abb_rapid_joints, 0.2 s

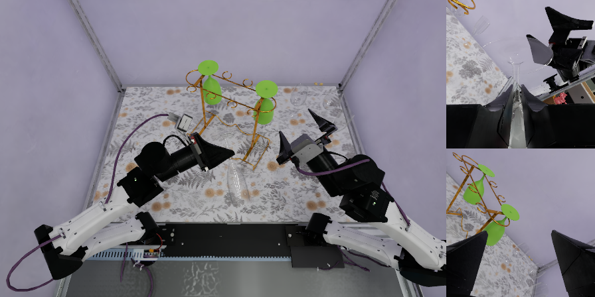R joints 57 35 55 -9 25 -49, 203 -162 429, 83 52 18, 27 -67 69, 90. L joints -51 48 49 5 12 -51, 156 11 366, 47 -88 9, -61 -24 75, 10. Camera -169 19 940, 50 1 -86, 1 -100 -1
T_ROB_R: MoveAbsJ [57.2,34.8,55.2,-9.2,24.7,-48.9], vmax, fine, tool0;
T_ROB_R: g_MoveTo 90.3;
T_ROB_L: MoveAbsJ [-51.1,48.1,49.2,5.0,11.6,-51.4], vmax, fine, tool0;
T_ROB_L: g_MoveTo 10.0;

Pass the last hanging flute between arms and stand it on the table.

T_ROB_R: MoveAbsJ [66.5,38.0,60.4,-9.3,27.6,-58.7], vmax, fine, tool0;
T_ROB_R: g_MoveTo 90.8;
T_ROB_L: MoveAbsJ [-49.6,51.0,54.6,-1.1,15.7,-61.3], vmax, fine, tool0;
T_ROB_L: g_MoveTo 0.0;
